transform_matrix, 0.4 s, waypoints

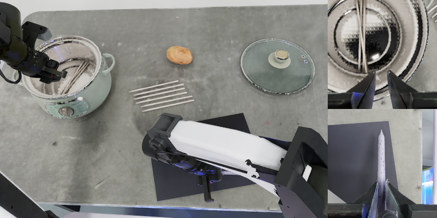R 191 -75 64, 5 -54 -84, -99 -11 1, 9. L 392 364 174, 28 -11 -95, -36 -93 0, 15. Camera -3 6 720, 49 9 -87, 7 -100 -7
right matrix: 0.097 -0.994 0.045 0.191 -0.832 -0.106 -0.544 -0.075 0.546 0.015 -0.838 0.064; gripper: 0.009
left matrix: 0.891 -0.357 0.282 0.392 -0.339 -0.934 -0.112 0.364 0.303 0.004 -0.953 0.174; gripper: 0.015

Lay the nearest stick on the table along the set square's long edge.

right matrix: 0.154 -0.988 -0.026 0.226 -0.983 -0.150 -0.105 -0.092 0.100 0.042 -0.994 0.114; gripper: 0.000
left matrix: 0.627 -0.744 0.231 0.399 -0.687 -0.668 -0.284 0.237 0.366 0.019 -0.930 0.168
